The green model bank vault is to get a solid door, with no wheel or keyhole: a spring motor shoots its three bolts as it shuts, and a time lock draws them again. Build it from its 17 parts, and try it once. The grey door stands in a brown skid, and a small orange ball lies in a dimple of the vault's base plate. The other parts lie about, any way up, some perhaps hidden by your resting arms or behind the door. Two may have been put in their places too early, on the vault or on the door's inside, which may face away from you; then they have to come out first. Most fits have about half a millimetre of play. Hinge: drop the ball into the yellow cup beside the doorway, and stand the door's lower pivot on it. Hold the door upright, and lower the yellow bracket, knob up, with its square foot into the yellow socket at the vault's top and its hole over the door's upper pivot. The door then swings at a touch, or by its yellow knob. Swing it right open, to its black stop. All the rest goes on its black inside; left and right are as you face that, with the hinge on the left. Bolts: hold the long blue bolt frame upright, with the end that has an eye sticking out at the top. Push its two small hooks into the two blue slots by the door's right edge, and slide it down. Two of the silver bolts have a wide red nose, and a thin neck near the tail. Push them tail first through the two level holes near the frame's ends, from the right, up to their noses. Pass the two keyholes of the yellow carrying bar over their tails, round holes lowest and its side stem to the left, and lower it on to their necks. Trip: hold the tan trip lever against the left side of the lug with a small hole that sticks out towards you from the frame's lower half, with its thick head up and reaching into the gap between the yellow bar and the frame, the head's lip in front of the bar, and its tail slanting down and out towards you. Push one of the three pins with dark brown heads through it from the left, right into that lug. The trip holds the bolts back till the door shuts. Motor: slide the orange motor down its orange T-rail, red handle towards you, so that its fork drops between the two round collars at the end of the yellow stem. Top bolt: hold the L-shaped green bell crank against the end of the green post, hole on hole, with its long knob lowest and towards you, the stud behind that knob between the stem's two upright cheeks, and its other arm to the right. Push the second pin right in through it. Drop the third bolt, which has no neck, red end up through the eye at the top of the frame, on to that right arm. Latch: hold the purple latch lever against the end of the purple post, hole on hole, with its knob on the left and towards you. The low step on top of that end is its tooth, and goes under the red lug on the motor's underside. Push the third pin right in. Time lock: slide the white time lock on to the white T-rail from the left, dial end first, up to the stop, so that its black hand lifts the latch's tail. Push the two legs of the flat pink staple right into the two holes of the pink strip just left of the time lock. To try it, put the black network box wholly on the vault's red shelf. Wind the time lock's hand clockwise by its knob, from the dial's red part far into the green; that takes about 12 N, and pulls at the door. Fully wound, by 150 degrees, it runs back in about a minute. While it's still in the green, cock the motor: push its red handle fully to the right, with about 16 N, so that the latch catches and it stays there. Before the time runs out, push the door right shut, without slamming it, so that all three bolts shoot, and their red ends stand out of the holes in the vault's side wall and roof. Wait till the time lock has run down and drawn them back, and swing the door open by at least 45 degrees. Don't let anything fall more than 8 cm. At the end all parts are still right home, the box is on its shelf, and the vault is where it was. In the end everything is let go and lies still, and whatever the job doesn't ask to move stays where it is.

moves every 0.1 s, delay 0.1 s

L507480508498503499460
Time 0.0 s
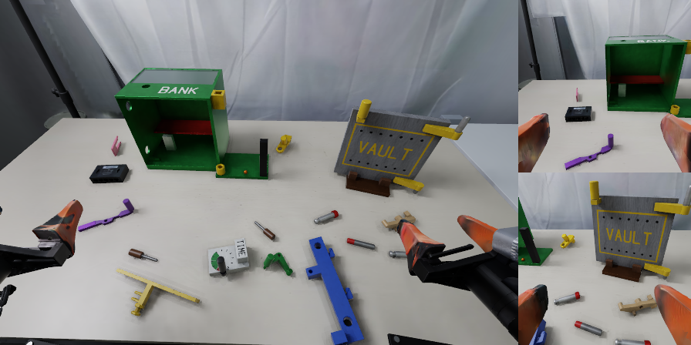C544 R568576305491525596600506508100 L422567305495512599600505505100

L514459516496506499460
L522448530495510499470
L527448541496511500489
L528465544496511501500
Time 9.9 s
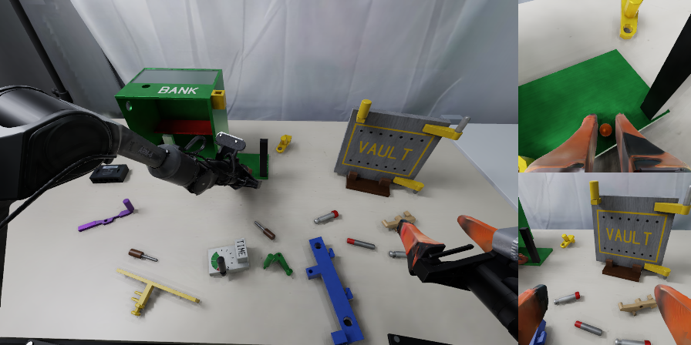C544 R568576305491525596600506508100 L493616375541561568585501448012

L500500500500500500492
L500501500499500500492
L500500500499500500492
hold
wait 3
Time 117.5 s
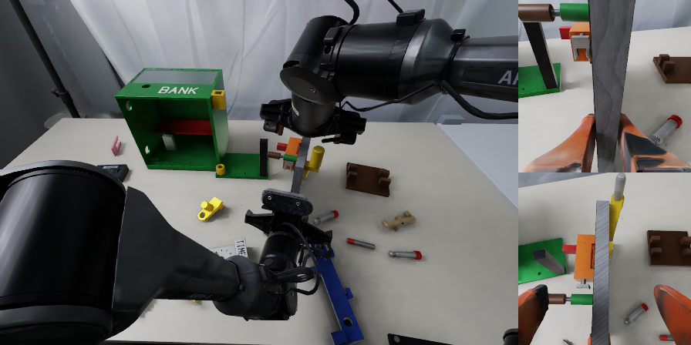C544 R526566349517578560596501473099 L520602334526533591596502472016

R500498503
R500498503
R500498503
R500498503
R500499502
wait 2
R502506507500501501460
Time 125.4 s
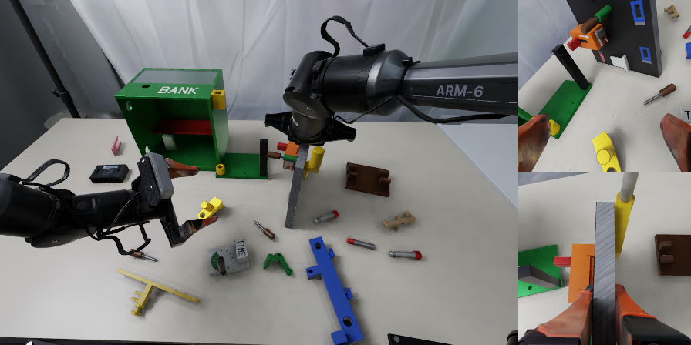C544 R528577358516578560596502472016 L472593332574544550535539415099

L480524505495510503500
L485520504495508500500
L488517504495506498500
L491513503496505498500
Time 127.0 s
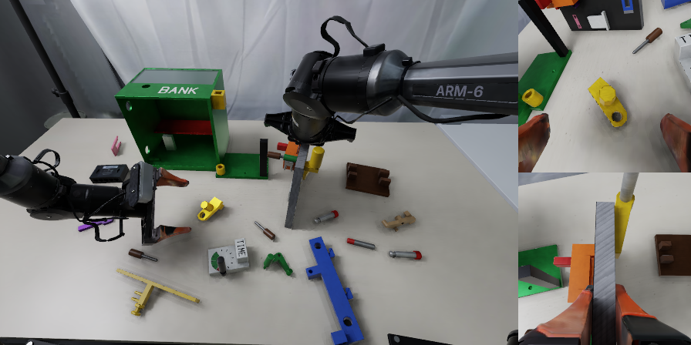C544 R528577358516578560596502472016 L461606336580551533516534408099

L501500500498499498500
L501500499498499498500
L501500499498499497500
L510503501498500495460
L518506503498502492460
L517505504499501493460
L517503505500501493470
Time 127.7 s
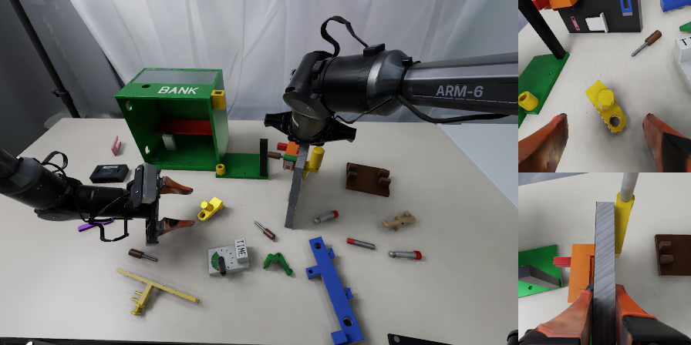C544 R528577358516578560596502472016 L465608336582548531516532407053

L516503506500500493483
L516503506499501493494
L511502504499500494500
L510501503499500494500
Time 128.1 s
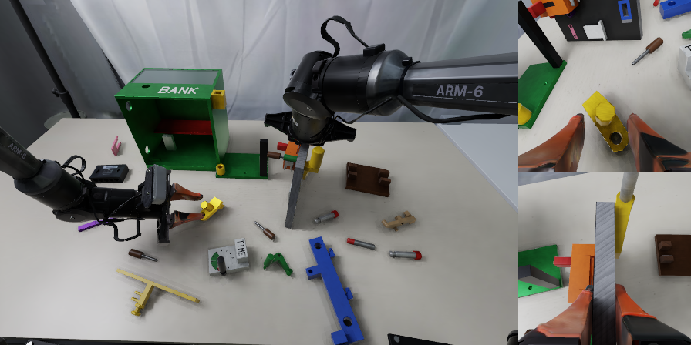C544 R528577358516578560596502472016 L469609337585544529515532407036

L509501503499499495500
L510502504499499495500
L509502504499499495500
L509502504500500495500
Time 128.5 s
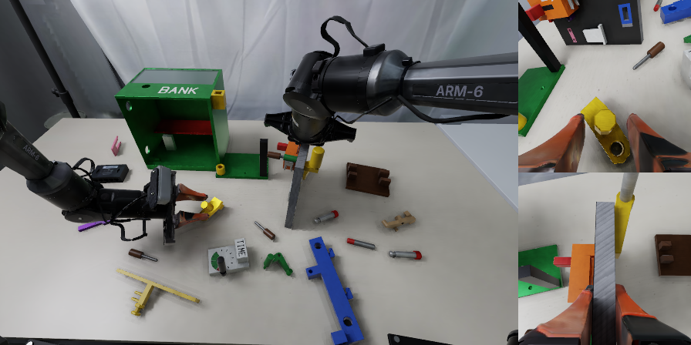C544 R528577358516578560596502472016 L472611338586542528515531406036

L509501504500500495500
L507500503499499496500
L504499502499499496500
L502499501499499497500
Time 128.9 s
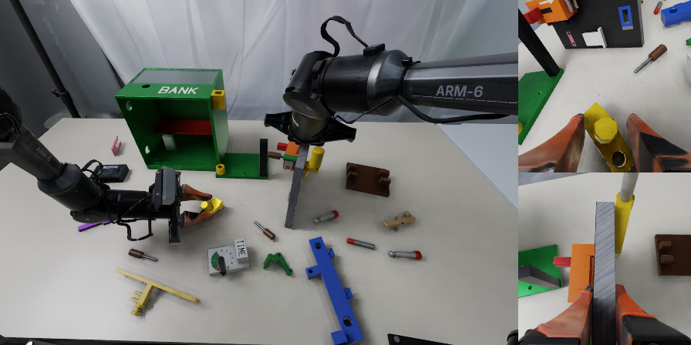C544 R528577358516578560596502472016 L473611339588540527515532406036

L502499501499499497500
L501499501499498498500
L501499501499498498500
L501499501499498498500
L501499500499499498465
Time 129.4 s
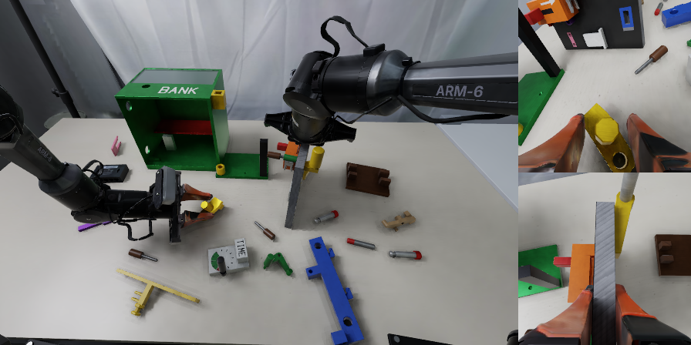C544 R528577358516578560596502472016 L474611339588539528515532406036

L501500500498499498465
L501500500499499498480
L501500500499499498483
L501500500499499498483
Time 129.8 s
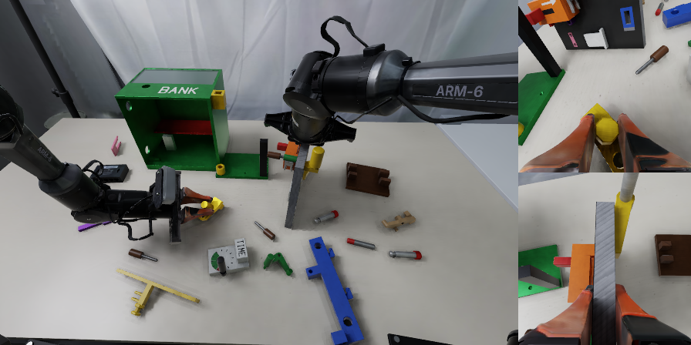C544 R528577358516578560596502472016 L474611339588539528516532407018

L501500499499499498483
hold
hold
hold
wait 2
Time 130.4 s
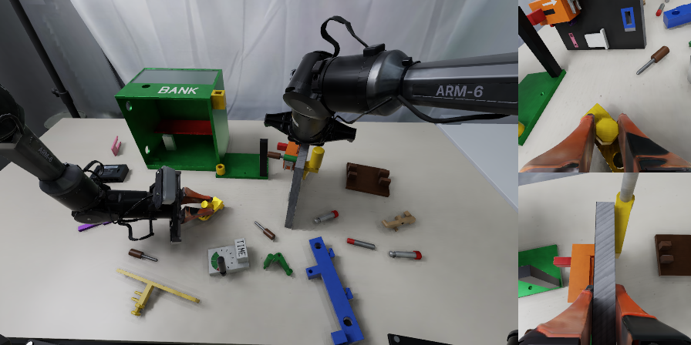C544 R528577358516578560596502472016 L474611339588538528516532407018

hold
hold
hold
hold
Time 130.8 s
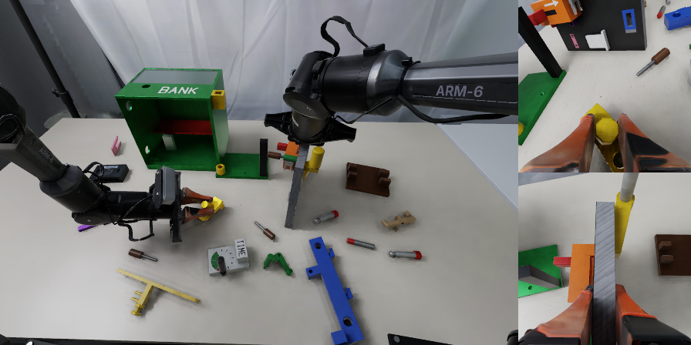C544 R528577358516578560596502471016 L474611339588538529517531406018

hold
R499496501502500501490
R498492502503499502490
R497486504504499503490
R496479505505498503490
R495473505506498503490
R495467505506498503490
R496457505506498504490
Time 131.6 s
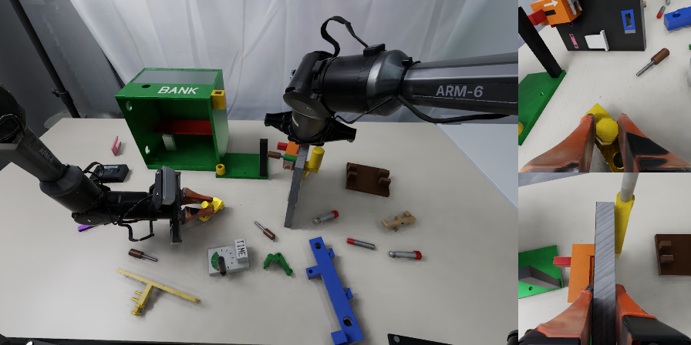C544 R527576358516579560596502471016 L474611339588538529517531406018

R497449504506498503490
R499448504506498503490
R500448502507498502490
R500457502507498502490
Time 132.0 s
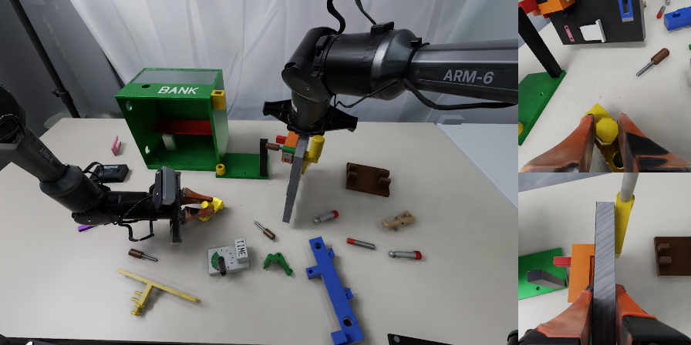C544 R527569358516579559596503471016 L474611339588538529517531406018

R500464502507498503490
R499469503507498503490
R498471503507498503490
R498471503507498503490
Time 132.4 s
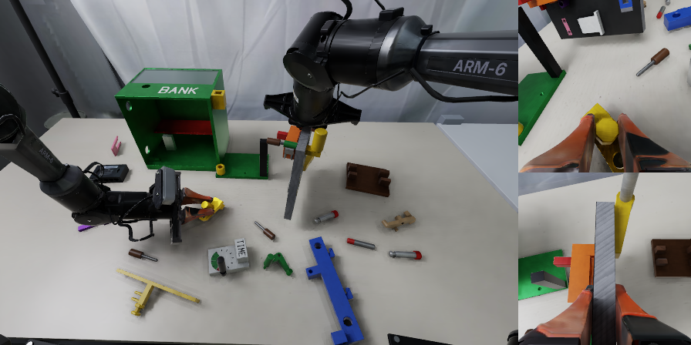C544 R527568358516579559596502471016 L474611339588538529517531406018

R498470503507498503490
R498470503507498503490
R498470504507498503490
R498471504507498503490
R498471504507498503490
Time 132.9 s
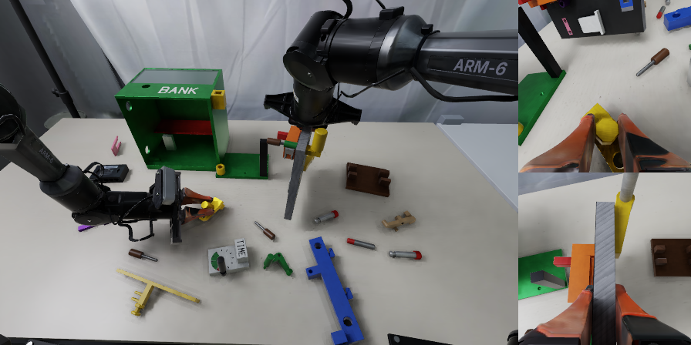C544 R527568358516579559596502471016 L474611339588538529517531406018

R498471504507498503490
R498471504507498503490
R498471504508498503490
R500500500500500500490
hold
R500496501
R500489501503499501490
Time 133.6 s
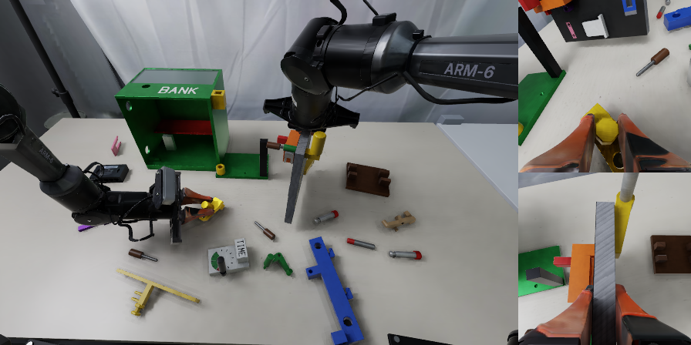C544 R527571358517581556596500470016 L474611339588538529517531406018

R500481503505499502490
R499481503505499502490
R499481503505499502490
R499481503505499502490
R499481503505499502490
R499481503505499502490
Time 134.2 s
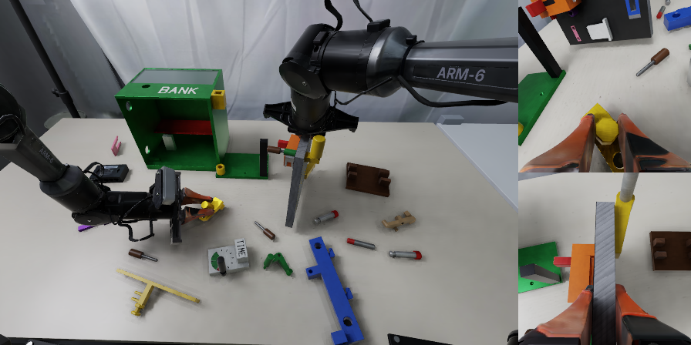C544 R527572357518582555595499470016 L474611339588538529517531406018

R499483503505499502490
R499486503504499501490
R499492502
R499495502
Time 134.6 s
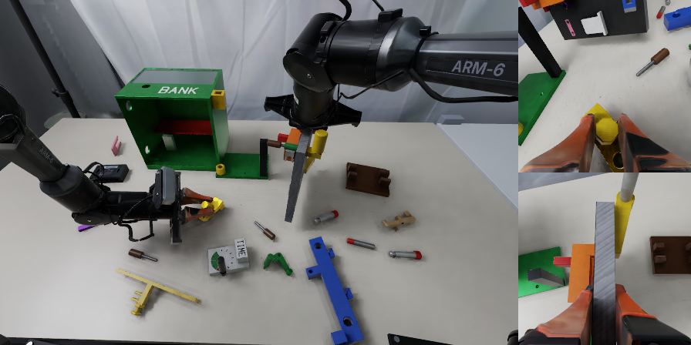C544 R527568358517580558596501470016 L474611339588538529517531406018

R499497502
R499497501
R498496501
R498497501
R499497501
R499497502
R498497502
R499496501
R499497501
R498497501
R499497501
R499497502
R499497501
R499497501
R499497501
R499497501
R498496501
R498497501
R498498501
R498498501
R498498501
R498498501
R498498501
R498498501
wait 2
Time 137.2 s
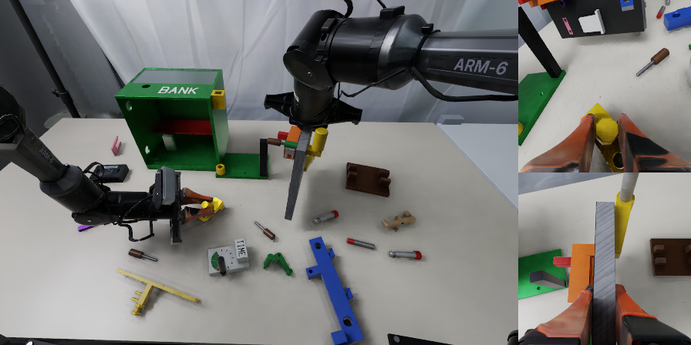C544 R527567358516580558596502471016 L474611339588538529517531406018

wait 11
L497486505501497501490
L494471509502495502490
L494472509502495502490
L488480518505490504490
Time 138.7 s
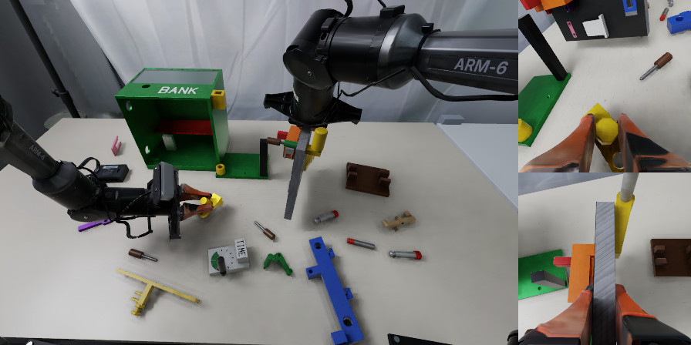C544 R527567358516579558596502471016 L473605340587538532519533408018

L481489525508486507490
L473492534510481510490
L468490538512479512490
L464489538512478512490
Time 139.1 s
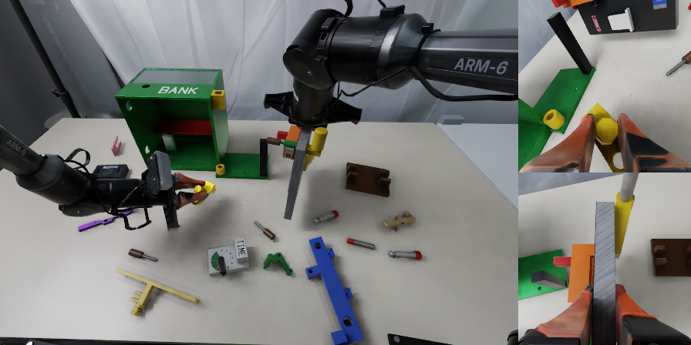C544 R527567358516579559596502471016 L467603348577542548530542414018

L462488536511478512490
L459488533509478512490
L457487531508477512490
L468490522505483508490
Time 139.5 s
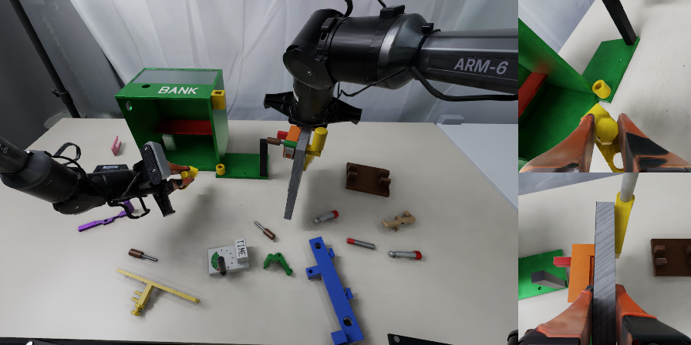C544 R527567358516579559596502471016 L456601358558546567541555427018

L466489519504484508490
L462488518504482509490
L468489514503485508490
L464489512502484508490
